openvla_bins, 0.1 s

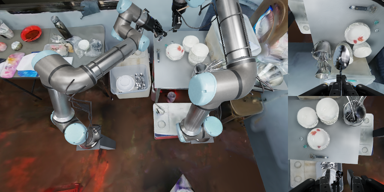R 180 -405 863, 0 39 92, 6 92 -39, 40. L 129 -387 910, 77 20 61, -6 -92 38, 5. Camera 1076, -1 -38 -92

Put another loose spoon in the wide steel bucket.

128 128 129 128 128 128 116 128 128 128 128 128 128 0
